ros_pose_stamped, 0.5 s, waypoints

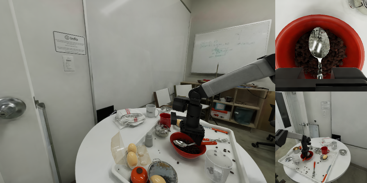R 450 11 69, 1 1 -100, 40 -92 0, 11. Camera 408 533 426, 62 -75 -24, -77 -64 1
pose: {position: {x: 0.4503, y: 0.0113, z: 0.0686}, orientation: {x: -0.979, y: -0.202, z: -0.008, w: 0.004}}
gripper: {position: 0.0109}

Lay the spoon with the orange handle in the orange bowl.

pose: {position: {x: 0.4493, y: 0.0113, z: 0.0700}, orientation: {x: -0.979, y: -0.201, z: -0.008, w: 0.005}}
gripper: {position: 0.0000}
